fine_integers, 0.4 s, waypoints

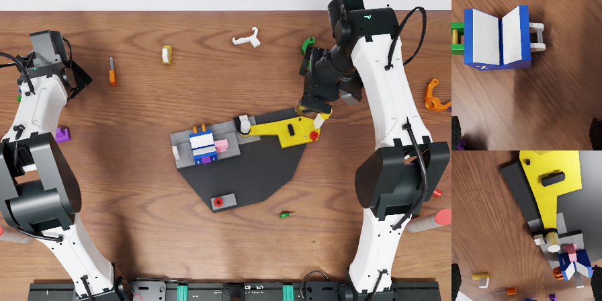R 432 -147 167, 3 34 -94, -99 14 2, 94. L 472 431 81, 33 41 -85, 76 -65 -2, 92. Camera 41 24 908, 32 0 -95, 0 -100 0
43223,-14696,16668,-18756,21779,3536,9404,47229,43079,8139,-25477,-11743,-7169,9241

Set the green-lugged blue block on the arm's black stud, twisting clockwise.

43508,-15014,17960,-18402,21647,3400,9500,47557,46044,6732,-25408,-12367,-6896,9303
